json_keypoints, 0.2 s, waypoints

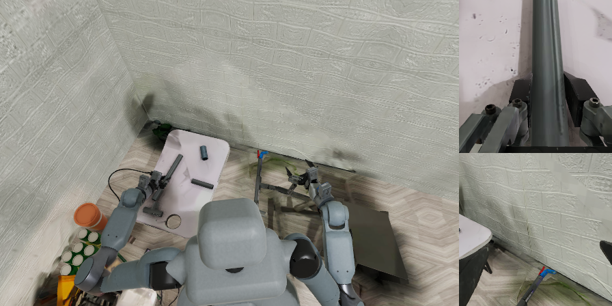R 424 -333 262, 93 25 -27, 27 -96 2, 101. L 542 319 7, 64 -39 -67, -48 -88 5, 27. Camera -124 7 1359, 50 -3 -86, -10 -99 -2
{"right": {"points": [312.4, -362.8, 294.6, 407.5, -274.1, 260.5, 440.0, -391.0, 262.8]}, "left": {"points": [466.0, 365.2, 87.3, 530.8, 298.0, 8.3, 553.7, 339.5, 6.0]}}

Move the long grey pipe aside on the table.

{"left": {"points": [466.0, 365.2, 87.3, 537.5, 310.0, 7.6, 547.1, 327.5, 6.6]}}
